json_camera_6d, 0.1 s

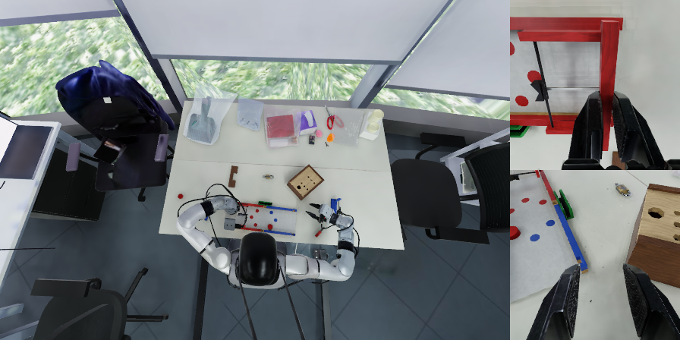R 263 186 1026, -77 -28 58, 51 -81 29, 37. L -103 215 1041, -1 41 91, -99 -12 4, 10. Camera 1122, 1 -32 -95
{"right": {"position": [0.263, 0.186, 1.026], "rotation": [-0.387, -0.519, -0.762, 0.512, -0.808, 0.291], "gripper": 0.037}, "left": {"position": [-0.103, 0.215, 1.041], "rotation": [-0.121, 0.904, -0.409, -0.993, -0.117, 0.036], "gripper": 0.010}}

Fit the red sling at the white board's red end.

{"right": {"position": [0.264, 0.188, 1.026], "rotation": [-0.388, -0.527, -0.756, 0.512, -0.805, 0.298], "gripper": 0.037}, "left": {"position": [-0.104, 0.216, 1.043], "rotation": [-0.121, 0.904, -0.410, -0.992, -0.118, 0.033], "gripper": 0.000}}
